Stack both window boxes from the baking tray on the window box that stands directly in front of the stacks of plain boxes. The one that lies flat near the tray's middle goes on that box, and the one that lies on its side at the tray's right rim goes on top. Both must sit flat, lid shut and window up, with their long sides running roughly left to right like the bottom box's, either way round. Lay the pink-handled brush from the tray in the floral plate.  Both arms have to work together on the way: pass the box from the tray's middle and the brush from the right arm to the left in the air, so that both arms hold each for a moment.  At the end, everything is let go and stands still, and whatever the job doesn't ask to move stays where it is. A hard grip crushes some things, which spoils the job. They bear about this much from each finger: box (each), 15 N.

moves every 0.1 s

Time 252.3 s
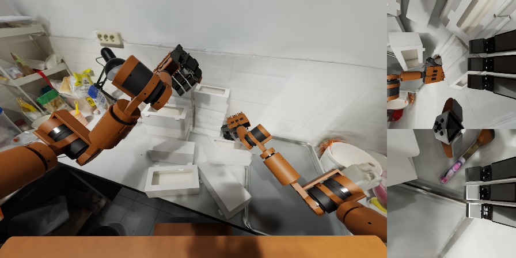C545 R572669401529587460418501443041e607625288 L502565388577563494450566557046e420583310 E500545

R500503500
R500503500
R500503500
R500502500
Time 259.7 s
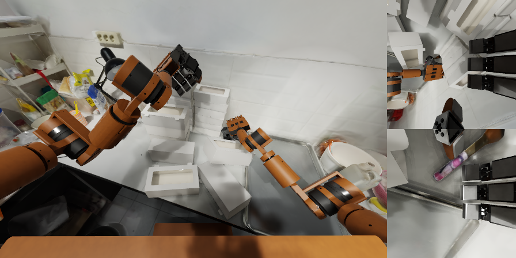C545 R572676401526588461419498442030e607626286 L502565388577563494450566557046e420583310 E500545

R499503499
R499503499
R499503499
R499503499500500500494
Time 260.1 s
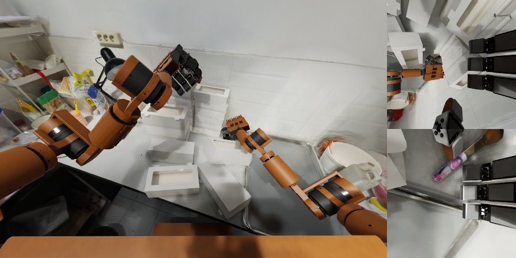C545 R571676401526589462419498441027e607626286 L502565388577563494450566557046e420583310 E500545

R500504499500500500494
R501503500
R500506498
R500502498
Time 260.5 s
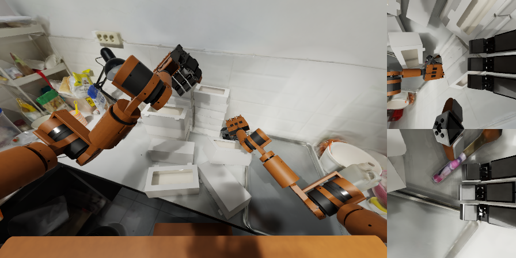C545 R571676401525589462419498441024e607626286 L502565388577563494450566557046e420583310 E500545

R500504496
hold
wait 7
R500502499
R500502499500500500492
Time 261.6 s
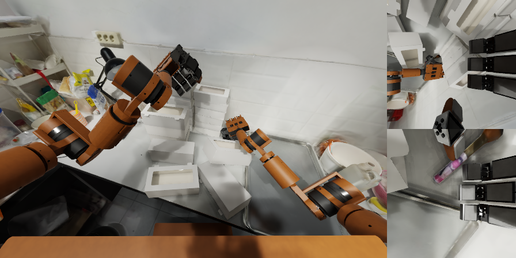C545 R571676401526589462419498441020e607626286 L502565388577563494450566557046e420583310 E500545

R500502499500500500492
R500502499
R500502499
hold
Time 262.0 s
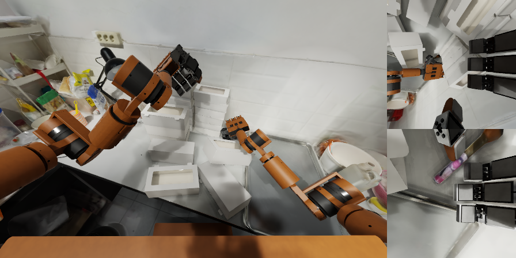C545 R571676401525589462419498441015e607626286 L502565388577563494450566557046e420583310 E500545

R501502499
R501502499
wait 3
R500499499
R500496499
R499498500500500501500
R498499503501499503500
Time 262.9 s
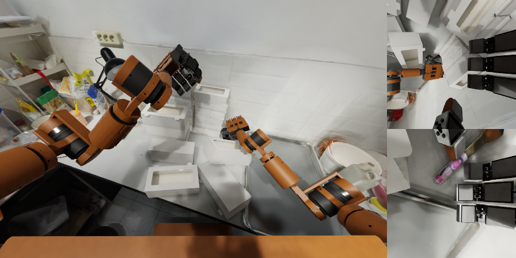C545 R571676401525589462419497441015e607626286 L502565388577563494450566557046e420583310 E500545

R498500504502499503500
R499501502502499502500
R499500502501499502500
R499501502501499502500
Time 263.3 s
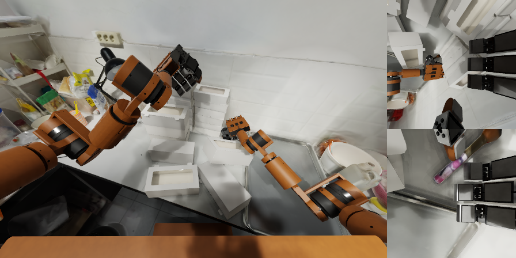C545 R570676402522591464420496440015e608627285 L502565388577563494450566557046e420583310 E500545

R499500502501499502500
R498500502
R498501502501500502500
R499501502502499502500
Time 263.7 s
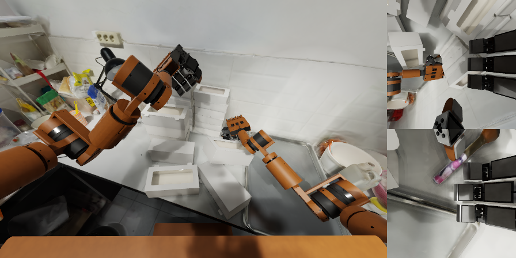C545 R570676403520592466421494439015e609627285 L502565388577563494450566557046e420583310 E500545

R499500502
R499500501501499502500
R499501501
R499501502501500502500
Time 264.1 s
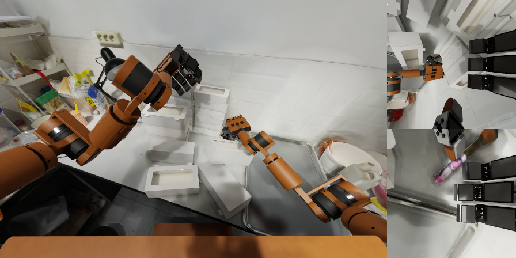C545 R569676404518593468422494438015e610627284 L502565388577563494450566557046e420583310 E500545

R499501502
R499501502501499501500
hold
hold
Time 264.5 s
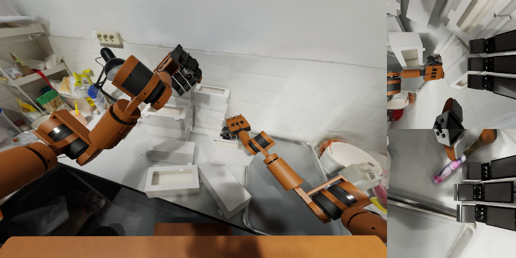C545 R568676404517594469423493437015e610627284 L502565388577563494450566557046e420583310 E500545

hold
hold
hold
R499499499500500501513
R498498498500500501513
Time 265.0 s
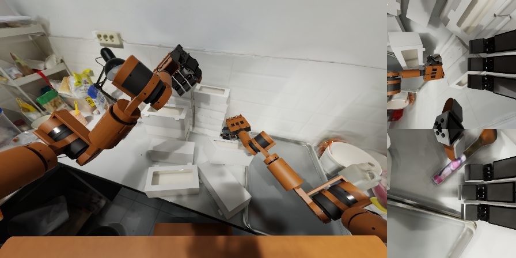C545 R568676404516594469423493437028e610627284 L502565388577563494450566557046e420583310 E500545

R498499498
R498500498
hold
R499501500
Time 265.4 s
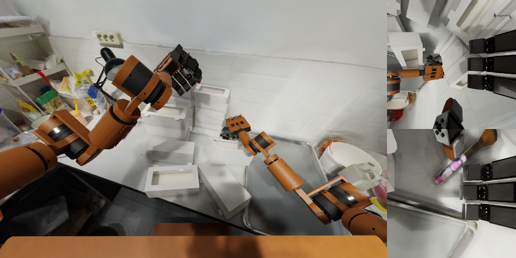C545 R568676404516594469423493437028e610628283 L502565388577563494450566557046e420583310 E500545

R500502500
R501502500
R500502500
R500502500
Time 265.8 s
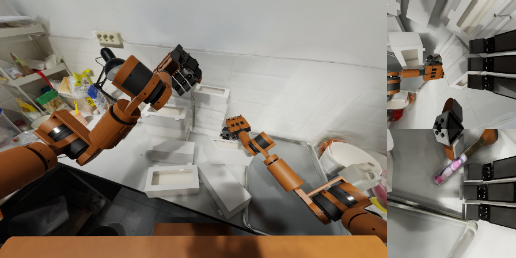C545 R568676404516594470423493437028e610628283 L502565388577563494450566557046e420583310 E500545

R500502500
R500503500
R501503500
R501503499
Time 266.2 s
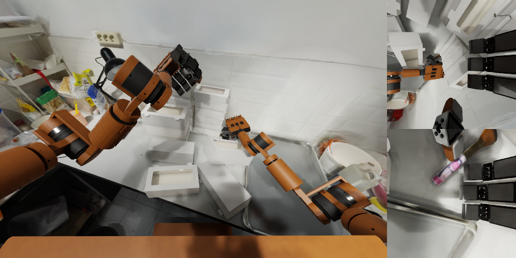C545 R567677404515594470423493437028e609628283 L502565388577563494450566557046e420583310 E500545

R500502499
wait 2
R502502499
R501501499
hold
R501502499
hold
R500501499500500499491
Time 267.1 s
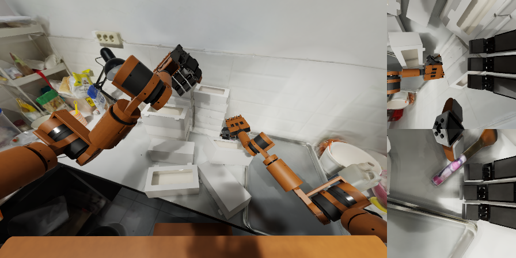C545 R567677404515594470423493437023e609628283 L502565388577563494450566557046e420583310 E500545

R500501499500500499491
R501501500500500500495
R501501500500500500493
hold
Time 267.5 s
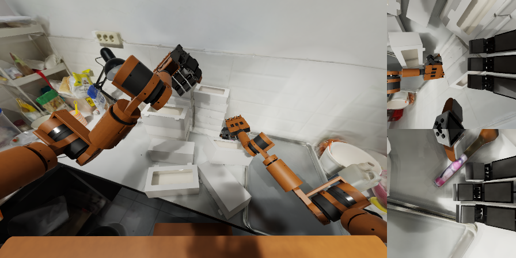C545 R567677404516594470423493437012e609628283 L502565388577563494450566557046e420583310 E500545

hold
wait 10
R500500499
hold
hold
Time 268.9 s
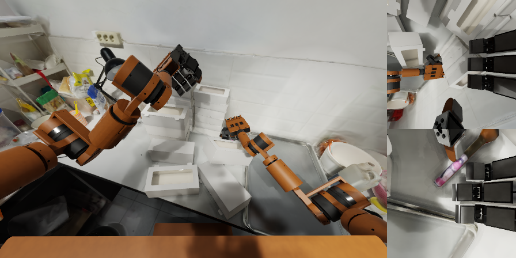C545 R567677404516594470423493437012e609628283 L502565388577563494450566557046e420583310 E500545

hold
hold
R501501500499500500495
R501501500499500500495
hold
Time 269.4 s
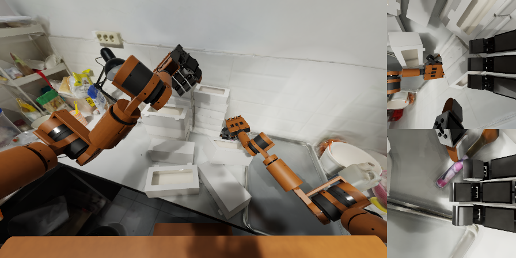C545 R567677404516594469423492437002e609628283 L502565388577563494450566557046e420583310 E500545

R500500500500500500496
hold
hold
hold
